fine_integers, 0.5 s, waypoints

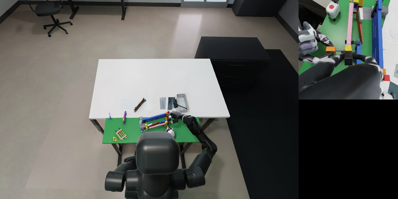R 450 -151 118, -14 53 -83, 95 31 3, 13, tips 3 95 165, 2 130 184, -10 96 122, -27 101 119, -48 106 117. L 407 -147 76, 95 11 -29, 22 -91 36, 13, tips -4 107 162, -3 142 170, 7 110 114, 24 113 115, 42 111 114. Camera -88 40 1249, 56 -3 -83, -4 -100 1
44999,-15104,11791,-15412,-21479,-5042,1340,253,9465,16502,154,12963,18360,-1044,9593,12164,-2725,10117,11928,-4782,10594,11747,40688,-14710,7621,23208,6021,17712,1256,-413,10723,16191,-290,14234,17045,661,10974,11420,2431,11254,11544,4229,11063,11363

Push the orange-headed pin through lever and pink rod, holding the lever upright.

45050,-15148,11790,-15425,-21457,-5041,0,251,9439,16513,154,12968,18361,-1043,9594,12159,-2725,10117,11928,-4782,10594,11746,41305,-14338,7621,23186,5990,17717,0,-416,10687,16206,-290,14218,17039,661,10974,11419,2430,11254,11543,4229,11063,11363
